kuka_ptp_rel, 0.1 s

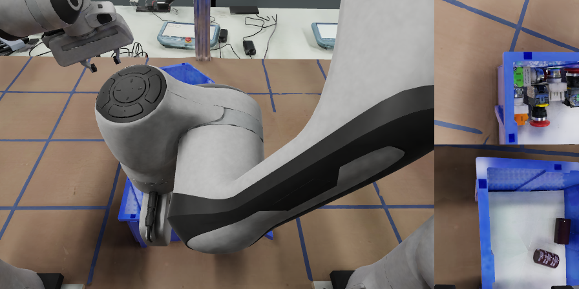R joints 34 -8 42 -149 -14 146 45, 136 50 230, 24 -1 -97, 97 -5 24, 54. L joints -4 11 -5 -128 -17 143 31, 550 262 227, 6 -20 -98, 29 -93 21, 54. Camera -153 -21 676, 67 -3 -74, -2 -100 2

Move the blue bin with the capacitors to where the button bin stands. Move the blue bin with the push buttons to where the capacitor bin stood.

R: PTP_REL {A1 0.03, A2 0.18, A3 0.20, A4 0.10, A5 -0.18, A6 0.14, A7 -0.05}
R: GRIP(54.0)
L: PTP_REL {A1 0.01, A2 0.14, A3 -0.06, A4 -0.03, A5 -0.30, A6 0.38, A7 -0.04}
L: GRIP(54.6)
